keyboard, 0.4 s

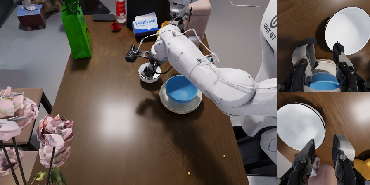R 193 717 893, -1 97 -24, -85 12 51, 30. L 42 709 661, -26 94 23, 38 -12 92, 28. Camera 819, 0 79 61, 100 0 0

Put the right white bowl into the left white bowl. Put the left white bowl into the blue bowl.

R> d1 f1 x1 L> a6 f7 w7 q1 j1
